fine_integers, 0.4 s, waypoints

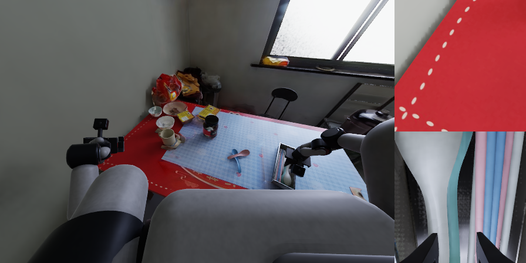R 385 -430 46, 0 1 -100, 53 85 1, 22. L 410 468 200, 70 33 -63, 25 -94 -22, 89. Base. Camera 61 59 627, 71 1 -71, 1 -100 0
38533,-43010,4571,-8654,-30179,-227,2195,41012,46757,20002,-25857,-1982,-11507,8928,0,0,0

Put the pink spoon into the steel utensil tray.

39348,-41560,7950,-9731,-29890,87,2696,41028,46758,20008,-25847,-1977,-11509,8927,0,0,-5
